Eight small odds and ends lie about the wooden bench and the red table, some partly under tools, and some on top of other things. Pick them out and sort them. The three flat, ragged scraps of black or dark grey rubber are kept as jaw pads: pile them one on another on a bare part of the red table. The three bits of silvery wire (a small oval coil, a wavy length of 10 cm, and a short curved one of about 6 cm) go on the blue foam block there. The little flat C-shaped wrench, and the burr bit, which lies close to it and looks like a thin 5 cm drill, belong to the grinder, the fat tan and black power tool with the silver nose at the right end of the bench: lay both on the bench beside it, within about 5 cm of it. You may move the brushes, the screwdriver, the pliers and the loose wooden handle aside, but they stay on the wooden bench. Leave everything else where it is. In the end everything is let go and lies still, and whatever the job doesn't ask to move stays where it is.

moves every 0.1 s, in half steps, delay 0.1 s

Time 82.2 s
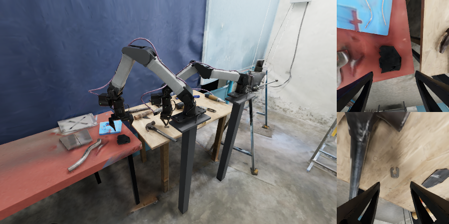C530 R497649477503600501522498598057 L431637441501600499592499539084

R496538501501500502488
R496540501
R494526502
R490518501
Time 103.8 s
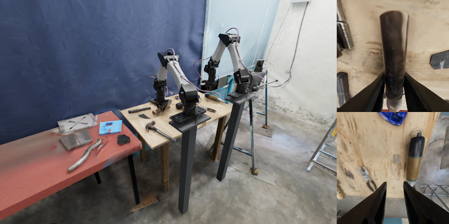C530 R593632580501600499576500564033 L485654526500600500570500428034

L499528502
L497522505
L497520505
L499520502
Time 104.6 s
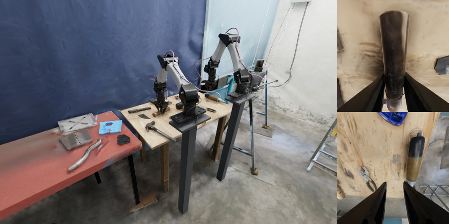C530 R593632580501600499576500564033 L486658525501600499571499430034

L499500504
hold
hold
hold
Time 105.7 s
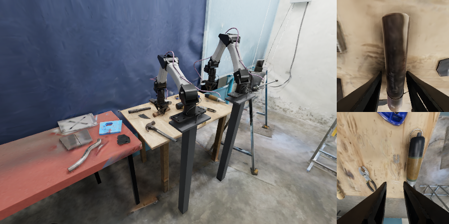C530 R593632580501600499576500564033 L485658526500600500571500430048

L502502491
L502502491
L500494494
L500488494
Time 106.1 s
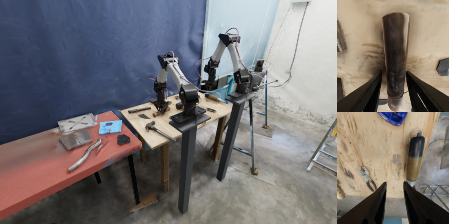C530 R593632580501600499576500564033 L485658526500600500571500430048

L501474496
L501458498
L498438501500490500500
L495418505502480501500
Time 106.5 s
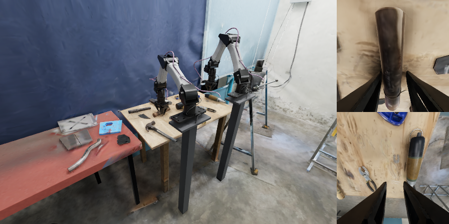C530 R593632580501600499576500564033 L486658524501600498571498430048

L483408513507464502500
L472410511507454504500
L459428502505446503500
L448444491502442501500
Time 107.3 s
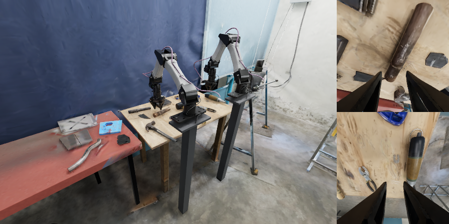C530 R593632580501600499576500564033 L478647521502600496594497465048

L434470499507442504500
L434474494505440503500
L433478495505440503500
L433484491503440503500
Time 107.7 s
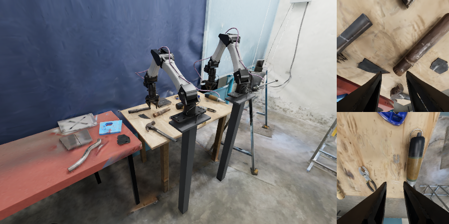C530 R593632580501600499576500564033 L468644520501600498600499492048

L438496485502440501500
L443506480499440498500
L443512478498440499500
L443512480499442498500
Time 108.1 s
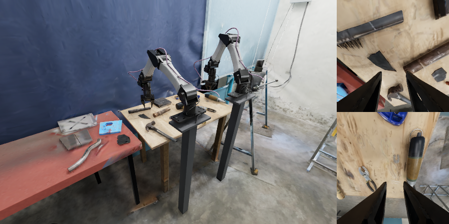C530 R593632580501600499576500564033 L459643519500600499598500520048

L459506486500456500500
L466508488500460500500
L471510491500464500500
L469514492500464500500
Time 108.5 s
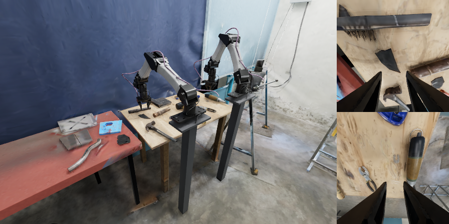C530 R593632580501600499576500564033 L453644517500600499591500541048

L472514489500470500500
L477512490500474500500
L480512493500476500500
L482514496502476501500
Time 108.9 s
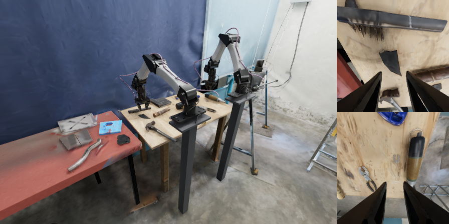C530 R593632580501600499576500564033 L450647516501600498585500552048

L482516496502476501500
L482518494502476501500
L482514496502482501500
L482508501503486503500
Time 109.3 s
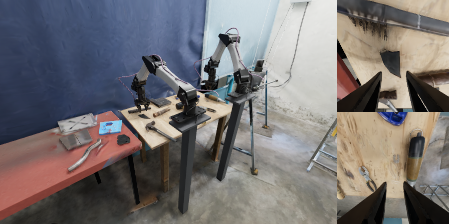C530 R593632580501600499576500564033 L450649515501600497581500559048

L483500505505490503500
L481496505505492505500
L483498505505494503500
L483498505505496503500
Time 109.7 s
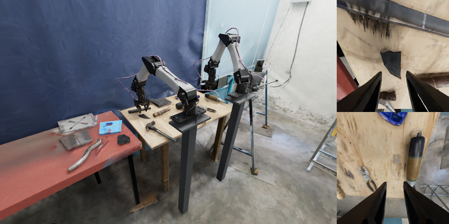C530 R593632580501600499576500564033 L450650515502600497578501562048

L485498504503496503500
L490500503
L496500501
hold
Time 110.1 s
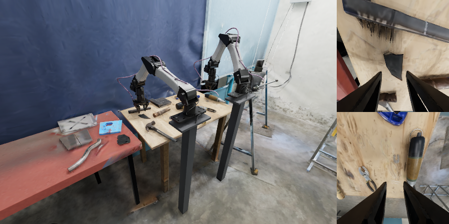C530 R593632580501600499576500564033 L448650515500600499577501564048

hold
hold
L500518500500496500514
L500532500500492500514
L498534501500492500507
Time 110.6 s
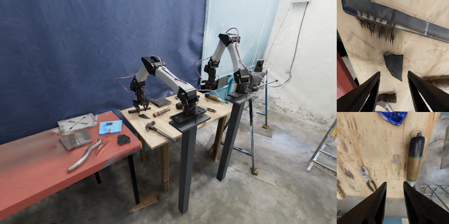C530 R593632580501600499576500564033 L448650515500600499577501564054

L500532500500492500500
L499524502500492500500
L495516505502494501500
L495512505502494501500
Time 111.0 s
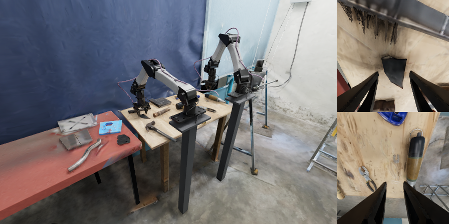C530 R593632580501600499576500564033 L448657515501600498574501567061

L499514502
L499516502
L499518502
L499514502
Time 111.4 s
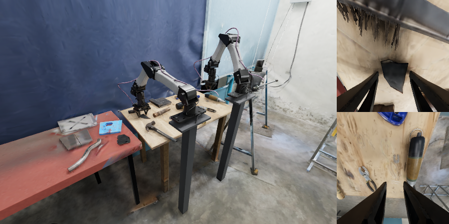C530 R593632580501600499576500564033 L448659515500600498573501569061

L500510500
L503510497
L503510495
L503510497
L503510497
L503510495
L503508495
L505508495
L505508495
L505508495
L505508495
L505508495
L505508495
L505508495498500499460
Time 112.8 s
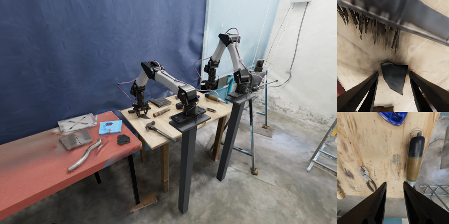C530 R593632580501600499576500564033 L447659516500600499573500569061

L505508495498500499460
L507508494498500499460
L507508494498500499460
L507508494498500499460
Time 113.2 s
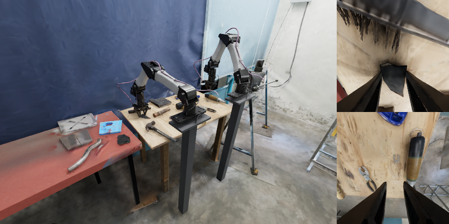C530 R593632580501600499576500564033 L447659516500600500572500569046

L507488494
L507466494
L507454494
L505440497
L506440498
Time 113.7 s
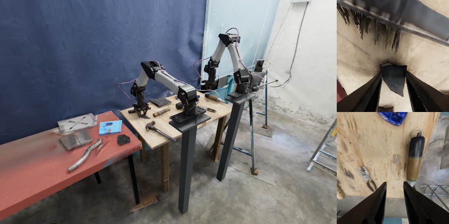C530 R593632580501600499576500564033 L448659516500600500572500569046

L502442501
L498442507
L496442507
L496442507
L496440507
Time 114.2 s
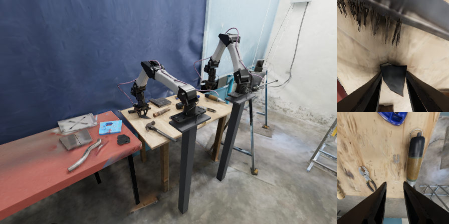C530 R593632580501600499576500564033 L449659514501600498572500569046

L493442512
L483446521508502506490
L481460523508502506490
L488480516505502505490
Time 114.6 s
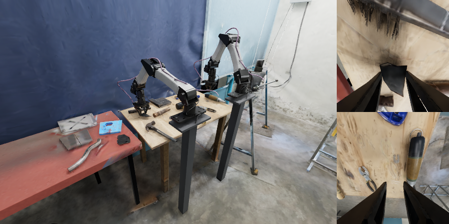C530 R593632580501600499576500564033 L449653514502600497572500569046

L496500507
L499506502
L499506502
L499506502
L499506502
L499506502
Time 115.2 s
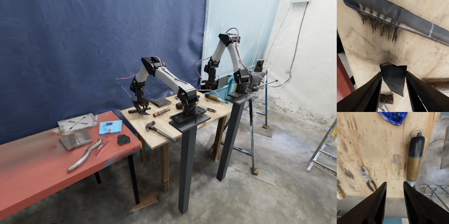C530 R593632580501600499576500564033 L448651515501600499572500569046

L500508500
L501508498
L501508498
L501510498
L495476472500502500490
L488444447499506498490
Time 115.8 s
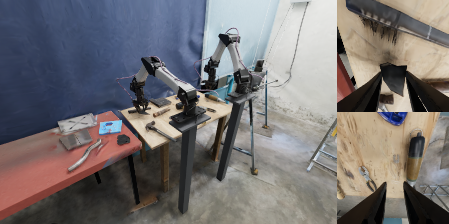C530 R593632580501600499576500564033 L448651516500600499573500569046

L483442420499506498490
L462436419505506503490
L453446423508506506490
L466464449506506507490
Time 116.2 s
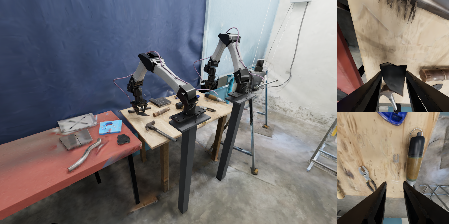C530 R593632580501600499576500564033 L447647503503600496574500568046

L474476447505508505490
L474478441505510505490
L471476427505510505490
L467472445506506507490
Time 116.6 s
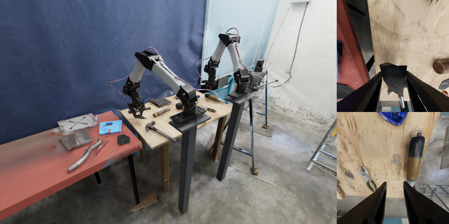C530 R593632580501600499576500564033 L444647492504600497576499565046

L463470444506506509490
L466472441506508507490
L469474428503510505490
L470476442503508505490
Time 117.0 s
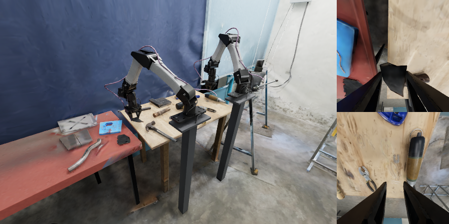C530 R593632580501600499576500564033 L440646481503600497577499564046

L471476437503508505490
L473476435504510507490
L472474425503510505490
L472474439503508505490
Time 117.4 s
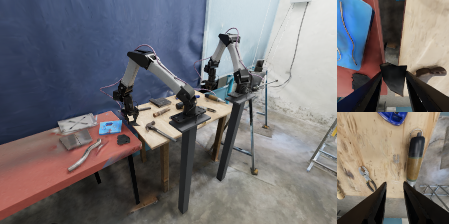C530 R593632580501600499576500564033 L437646471503600497578499562046

L469476438504508507490
L473476435503510505490
L473476422503510505490
L475476436503508505490
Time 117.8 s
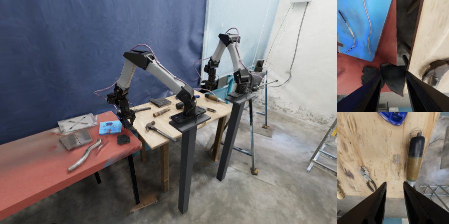C530 R593632580501600499576500564033 L433646458503600498580499560046

L477480434503508505490
L478484440501510504490
L478486440501510504490
L485486457501506504490
